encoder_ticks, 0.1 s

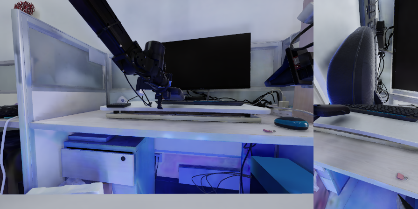R joints -5 2 5 -17 -15 -2, 231 -276 131, 93 20 -30, 20 -98 -3, 88. L joints -39 131 91 25 -19 -93, 531 -60 123, 90 -33 -29, 27 -11 96, 28. Camera -50 -18 112, 100 1 -7, 1 -100 -1
1992,2072,2101,1855,1872,2023,88,1599,3540,3079,2336,1837,990,28

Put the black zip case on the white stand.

1992,2072,2101,1855,1872,2023,88,1592,3619,3178,2298,1820,978,15
